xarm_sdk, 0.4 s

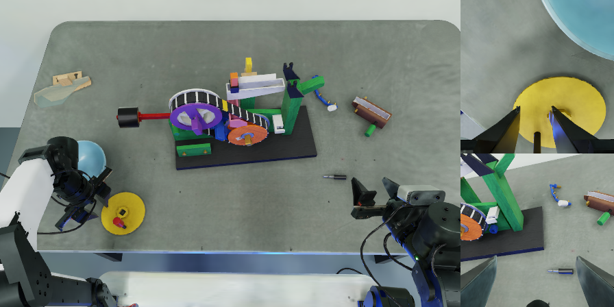R 241 -267 202, 86 24 -45, 12 -95 -28, 69. L 220 340 42, -9 -12 -99, 85 -53 -2, 27. Camera -2 7 851, 43 2 -90, 2 -100 -1
right.set_servo_cartesian([241.0, -267.1, 201.8, -147.9, -58.2, -20.9])
right.set_gripper_position(670)
left.set_servo_cartesian([220.3, 340.4, 42.2, -178.9, 8.6, 57.9])
left.set_gripper_position(265)

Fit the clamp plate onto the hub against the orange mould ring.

right.set_servo_cartesian([241.2, -267.2, 201.8, -147.8, -58.2, -21.0])
right.set_gripper_position(673)
left.set_servo_cartesian([192.1, 334.9, 46.7, -179.8, 25.0, 68.2])
left.set_gripper_position(271)
